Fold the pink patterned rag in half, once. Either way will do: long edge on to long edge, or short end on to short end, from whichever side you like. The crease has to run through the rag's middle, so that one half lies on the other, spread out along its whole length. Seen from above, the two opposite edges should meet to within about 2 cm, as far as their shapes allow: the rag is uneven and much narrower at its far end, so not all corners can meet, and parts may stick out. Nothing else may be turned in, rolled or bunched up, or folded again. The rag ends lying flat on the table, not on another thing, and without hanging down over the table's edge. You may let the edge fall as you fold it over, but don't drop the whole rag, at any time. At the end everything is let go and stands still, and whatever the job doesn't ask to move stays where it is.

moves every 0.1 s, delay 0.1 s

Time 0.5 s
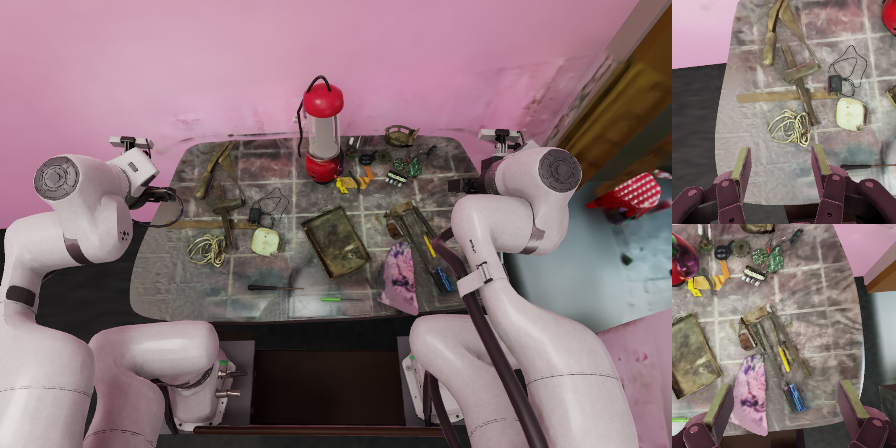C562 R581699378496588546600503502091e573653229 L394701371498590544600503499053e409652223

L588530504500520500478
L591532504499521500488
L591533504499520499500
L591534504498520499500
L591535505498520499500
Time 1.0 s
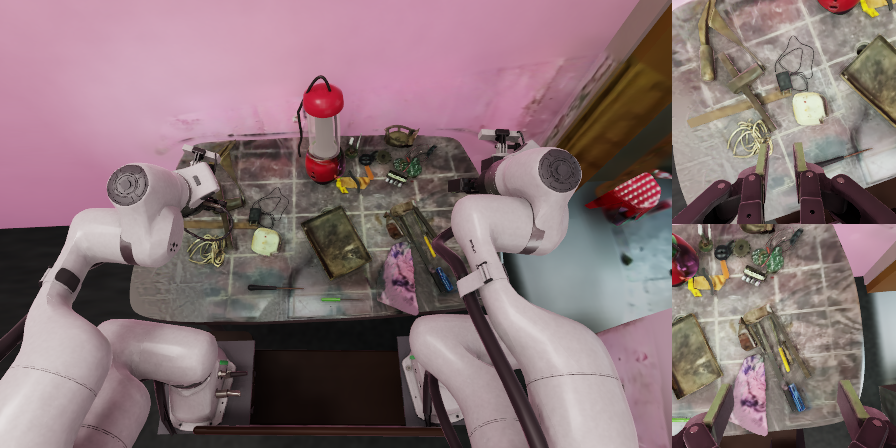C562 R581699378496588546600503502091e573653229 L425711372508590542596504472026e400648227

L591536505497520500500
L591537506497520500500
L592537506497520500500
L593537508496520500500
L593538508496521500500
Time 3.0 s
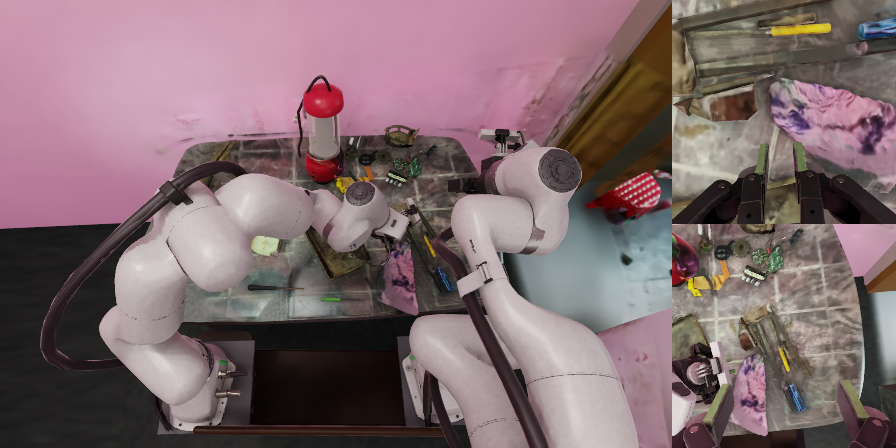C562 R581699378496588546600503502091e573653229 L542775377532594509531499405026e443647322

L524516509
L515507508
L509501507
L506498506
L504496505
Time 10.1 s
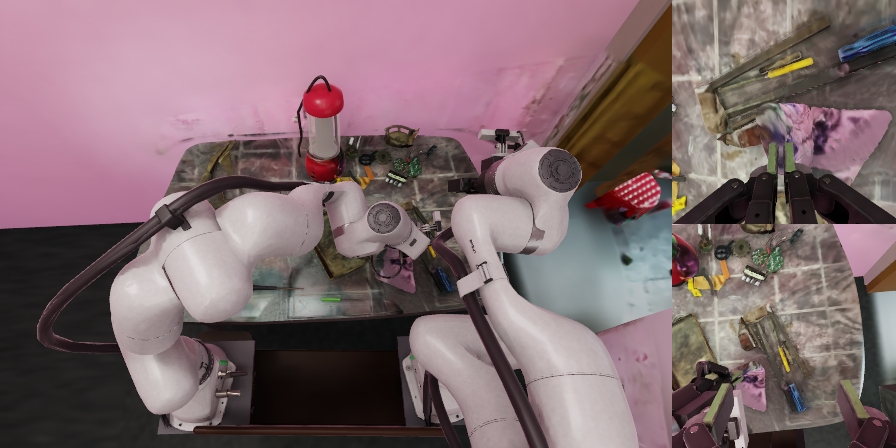C562 R581699378496588546600503502091e573653229 L551760373531591530511527404009e445641309

L495495455516506500491
L496504458516503499491
L498510462515501499491
L501514466514500499491
L503518471514499499491
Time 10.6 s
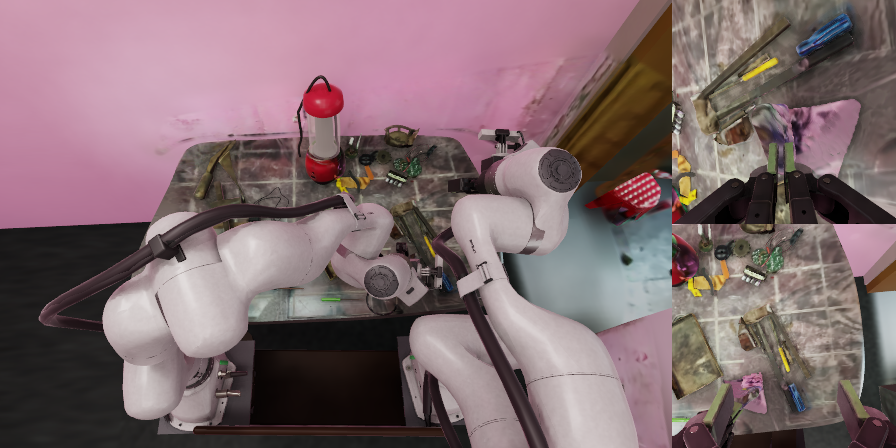C562 R581699378496589546600503502091e573653229 L550763352532583546502548413009e447639296

L504512485510499499491
L505511489508501499491
L506509493507504499491
L507508494507505499491
L508503496506503498491
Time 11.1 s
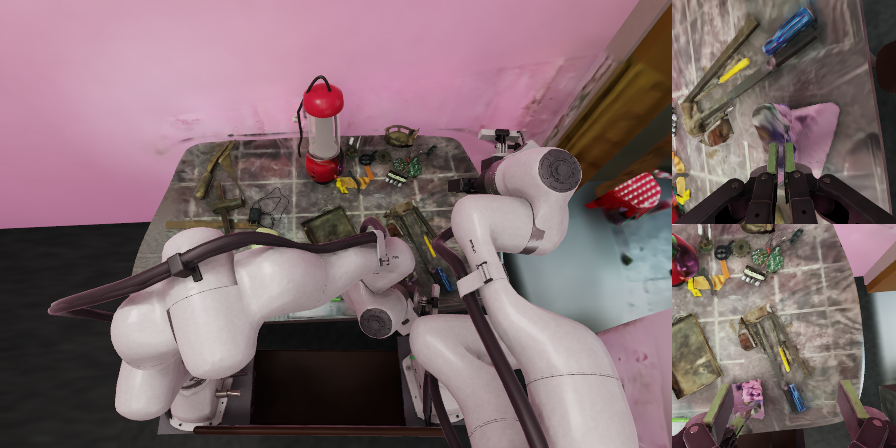C562 R581699378496589546600503502091e573653229 L549771342533578553498557418009e452641291

L509502496505504498491
L510501498505505498491
L511501500504505498491
L512500500503505498491
L512500500503505498491
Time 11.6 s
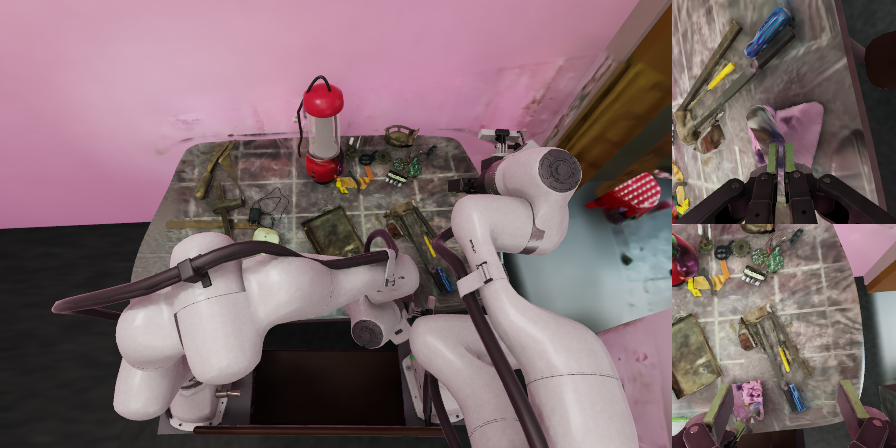C562 R581699378496589546600503502091e573653229 L549775339537576553493559420009e454642289

L513500499502505498491
L513501498502505498491
L513501497501505498491
L513498499501503498491
L513496500501502498491
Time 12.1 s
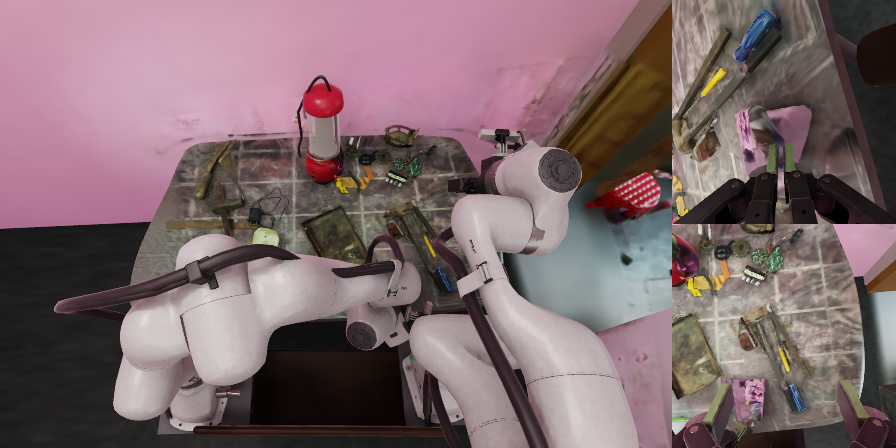C562 R581699378496589546600503502091e573653229 L549778338540576552489560421009e456644289

L514493501
L514492501
L514492501
L513492501
L511494501
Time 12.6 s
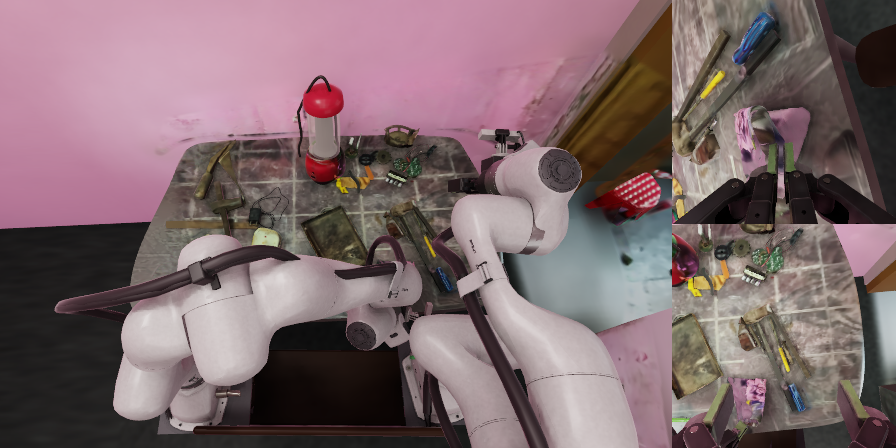C562 R581699378496589546600503502091e573653229 L549779337540575552488561421009e457644289

L507496501
L504499501
hold
hold
L499500501
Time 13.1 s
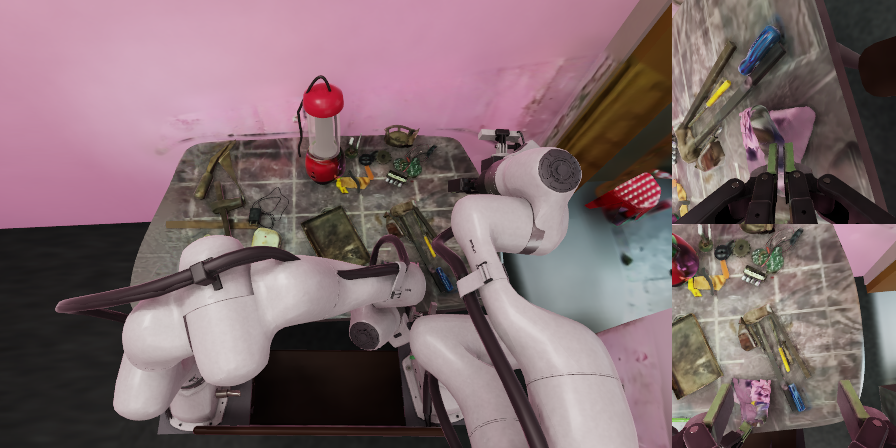C562 R581699378496589546600503502091e573653229 L552777337542574552488561422009e457644289

L498500502
L499499502
L499499501
hold
hold
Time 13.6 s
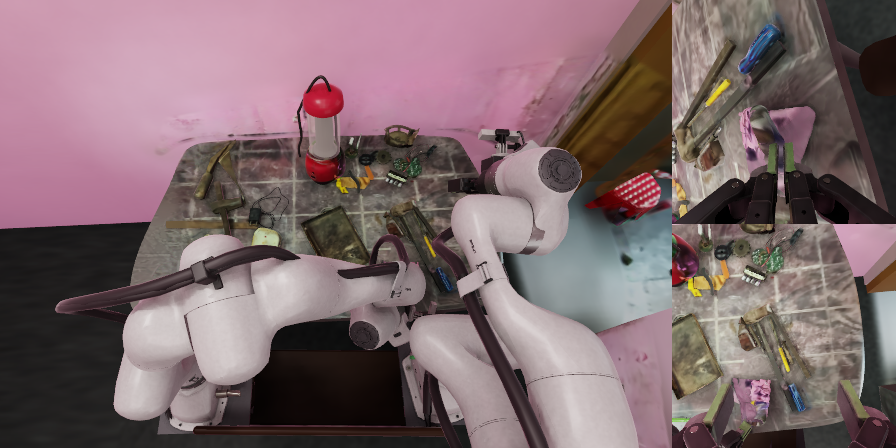C562 R581699378496589546600503502091e573653229 L552777338542574552488561422009e457645289

hold
L499499500501500500525
L499499500501500500525
L499499500501500500524
L499499500500500500515
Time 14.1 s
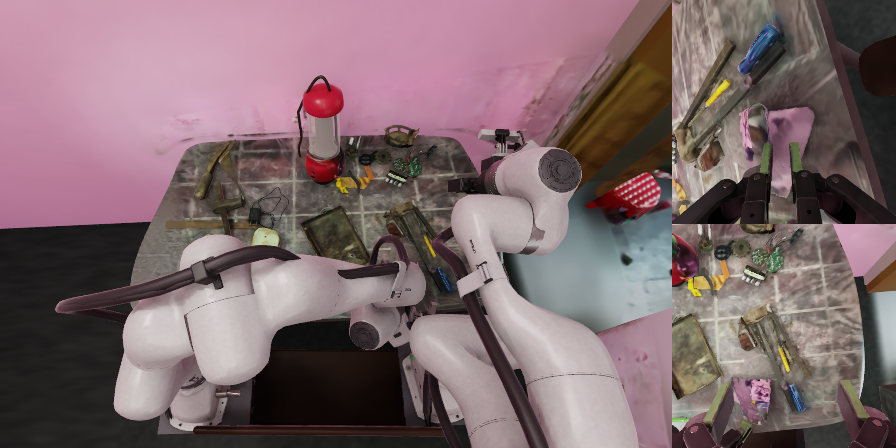C562 R581699378496589546600503502091e573653229 L552777338542574552488561422024e457645289

L499499500500500500505
hold
hold
hold
hold
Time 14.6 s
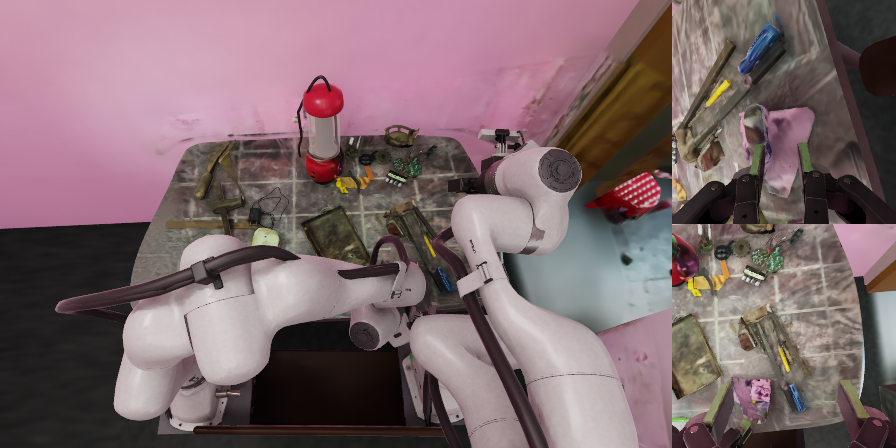C562 R581699378496589546600503502091e573653229 L552777338542574552488561422034e457644289

hold
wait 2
L492481496
L486464492
L478448491
L472438491
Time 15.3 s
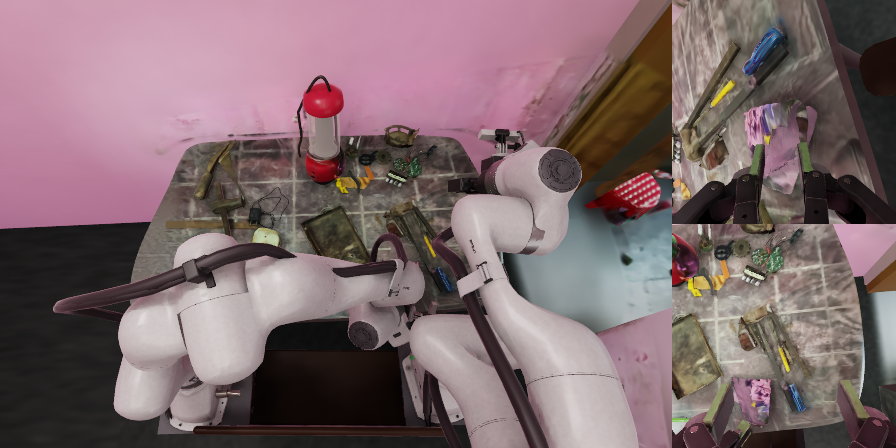C562 R581699378496589546600503502091e573653229 L552773337543574552488562422034e453642289

L466436492
L462437493
L468457495
L476476496
L484493497
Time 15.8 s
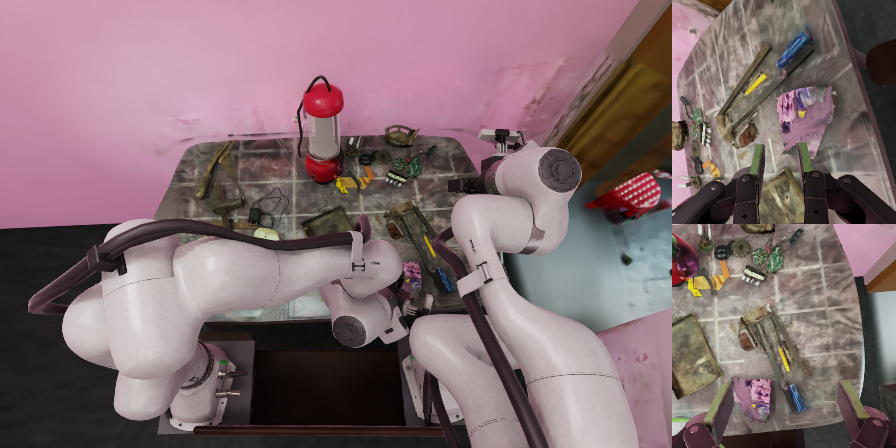C562 R581699378496589546600503502091e573653229 L544751335544573553488563423034e434631290

L490503498499498502500
L495505498499498502500
L498504499
L501501499
L502500499
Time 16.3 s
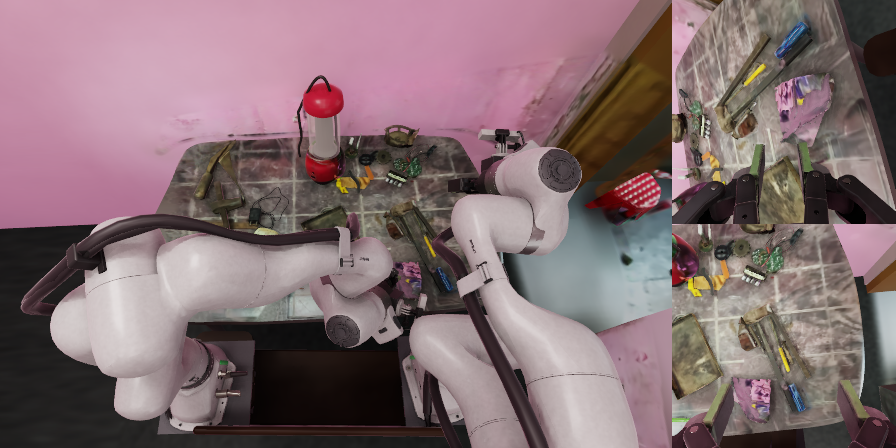C562 R581699378496589546600503502091e573653229 L540751335542574553488562422034e429630290

L503499499
L503499499
L502499499
L502499500
L502499501
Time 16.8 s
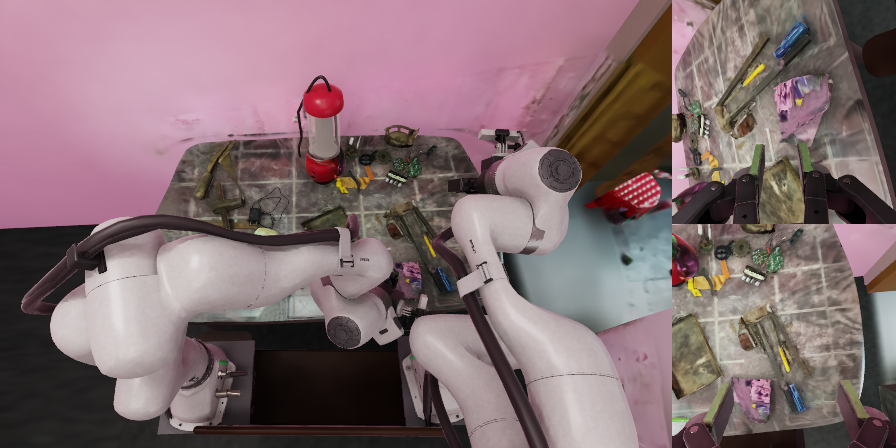C562 R581699378496589546600503502091e573653229 L540751334542574553489562422034e429630290

L502499501
L502499501
L502500501
hold
hold
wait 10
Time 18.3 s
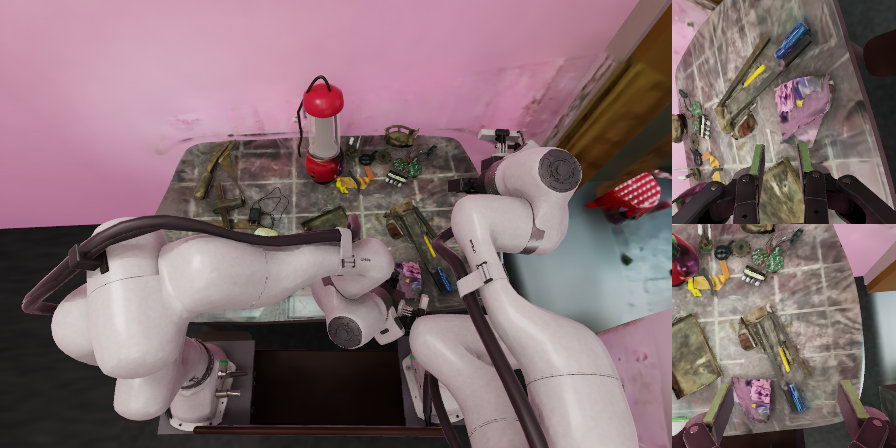C562 R581699378496589546600503502091e573653229 L541751335542574553488562422034e430630290

hold
hold
hold
hold
hold
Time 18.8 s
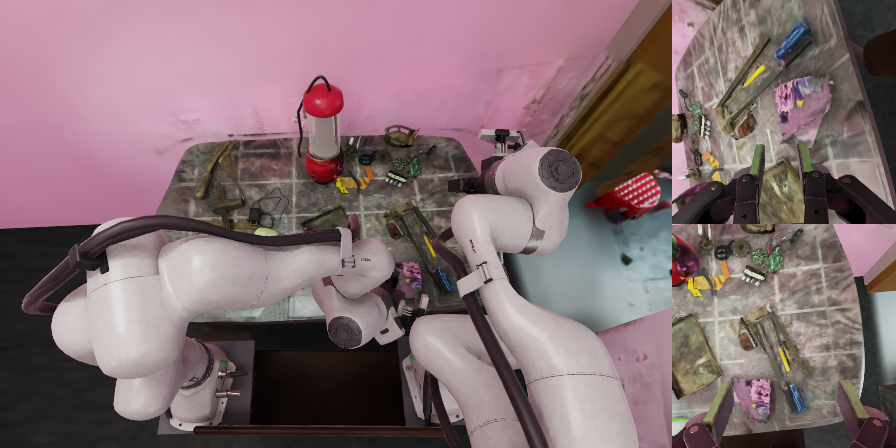C562 R581699378496589546600503502091e573653229 L541751335542574553488562422034e430630290

done
